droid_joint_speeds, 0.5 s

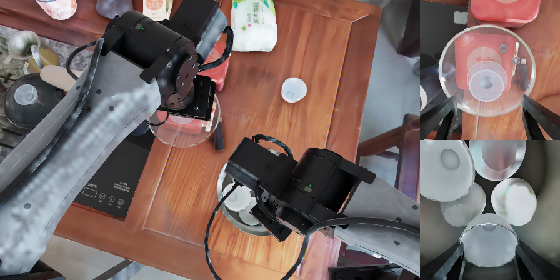R joints 51 97 72 -71 -1 9, 167 -94 94, -9 -8 -99, 67 -74 0, 54. L joints -35 118 109 -72 -5 -22, 367 76 138, 18 -1 -98, -22 -98 -3, 71. Camera 173 38 630, 24 -2 -97, -6 -100 1

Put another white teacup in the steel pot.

[0.01, -0.01, 0.17, -0.18, 0.02, 0.01, 0.30, 0.02, 0.01, -0.12, 0.12, 0.01, 0.00, 0.27]
